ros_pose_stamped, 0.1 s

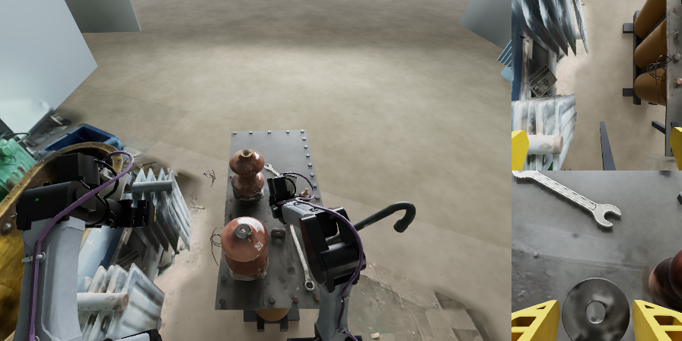R 487 -165 61, 70 -18 -69, -29 -96 -4, 45. L 276 274 304, 46 -1 -89, 0 -100 1, 93. Camera -66 -51 829, 68 -1 -74, -3 -100 -2
right_pose: {position: {x: 0.4869, y: -0.1649, z: 0.0611}, orientation: {x: 0.908, y: -0.143, z: 0.393, w: 0.038}}
right_gripper: {position: 0.0445}
left_pose: {position: {x: 0.2760, y: 0.2741, z: 0.3037}, orientation: {x: 0.971, y: 0.003, z: 0.239, w: 0.004}}
left_gripper: {position: 0.0930}

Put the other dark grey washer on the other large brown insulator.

right_pose: {position: {x: 0.4859, y: -0.1617, z: 0.1071}, orientation: {x: 0.903, y: -0.122, z: 0.410, w: 0.035}}
right_gripper: {position: 0.0400}
left_pose: {position: {x: 0.2759, y: 0.2740, z: 0.3039}, orientation: {x: 0.971, y: 0.003, z: 0.239, w: 0.004}}
